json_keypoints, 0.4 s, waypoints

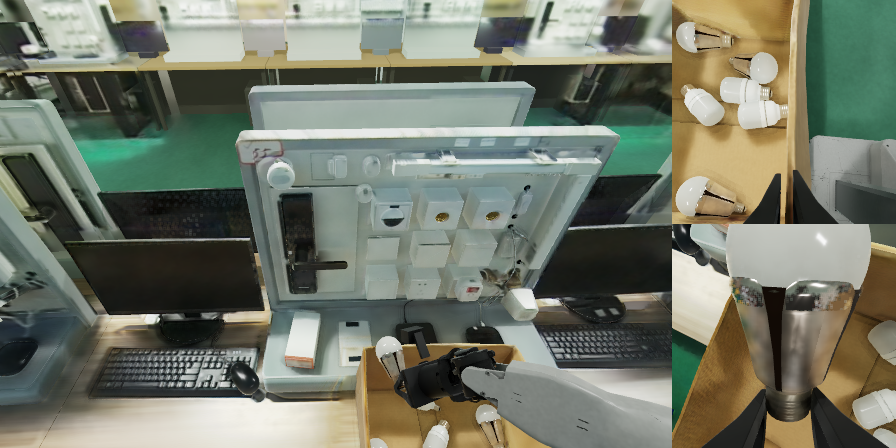R 479 -79 268, 29 42 -86, 41 -87 -29, 26. L 286 -77 248, 6 -67 -74, -100 -9 0, 7. Base. Camera 156 59 980, 77 1 -64, 1 -100 0
{"right": {"points": [444.2, -129.8, 371.4, 469.8, -59.3, 274.9, 488.6, -99.4, 261.7]}, "left": {"points": [278.8, 3.2, 336.7, 272.5, -78.2, 247.7, 299.5, -75.8, 247.7]}, "base": [0.0, 0.0, 0.000]}

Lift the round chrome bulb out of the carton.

{"right": {"points": [446.1, -135.9, 411.4, 478.6, -71.6, 314.4, 490.3, -96.1, 306.2]}, "left": {"points": [279.4, 2.0, 339.9, 272.3, -78.6, 250.3, 299.6, -76.1, 250.1]}, "base": [0.0, 0.1, 0.001]}
